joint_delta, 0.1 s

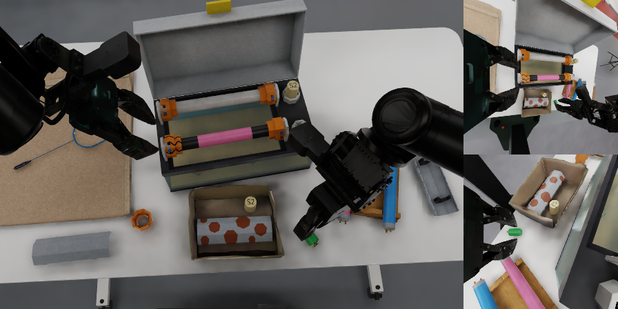R joints -70 -41 87 -86 -124 73 -37, 338 -153 28, -18 15 -97, 51 -83 -22, 35. L joints -66 51 -63 -104 24 53 -64, 482 145 181, 2 -49 -87, -99 -15 7, 54. Camera 152 5 824, 41 0 -91, -2 -100 -1

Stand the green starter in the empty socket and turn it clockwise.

R502506515501518481521501 L500500500500500500500499
